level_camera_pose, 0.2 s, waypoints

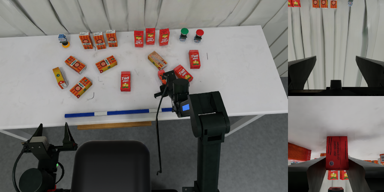R 109 895 451, -26 60 76, -95 1 -32, 28. L -308 675 177, -4 2 100, -100 4 -4, 84. Camera 927, 0 92 39, 100 0 0
R527724363474560576405501468028 L423669294496502600400504496084

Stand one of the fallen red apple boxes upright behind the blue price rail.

R527722362474561575405500468012
